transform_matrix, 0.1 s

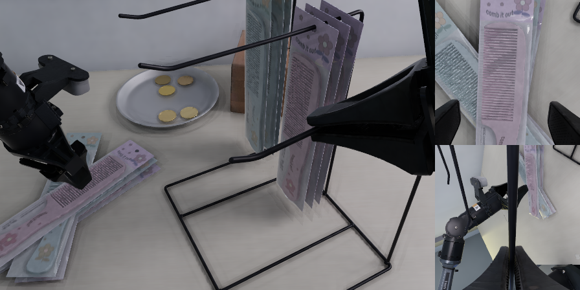R 197 -105 283, 43 78 -46, -43 -27 -86, 4. L 352 189 85, 20 -14 -97, -63 -78 -2, 73. Camera 5 -34 450, 72 3 -69, 0 -100 -4
right matrix: 0.792 -0.431 0.433 0.197 -0.570 -0.268 0.777 -0.105 -0.219 -0.862 -0.458 0.283; gripper: 0.004
left matrix: 0.755 -0.625 0.196 0.352 -0.610 -0.780 -0.137 0.189 0.239 -0.016 -0.971 0.085; gripper: 0.073

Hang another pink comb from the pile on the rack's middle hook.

right matrix: 0.792 -0.432 0.431 0.197 -0.570 -0.269 0.776 -0.105 -0.220 -0.861 -0.460 0.283; gripper: 0.000
left matrix: 0.761 -0.626 0.170 0.350 -0.612 -0.780 -0.132 0.189 0.215 -0.003 -0.977 0.082; gripper: 0.074
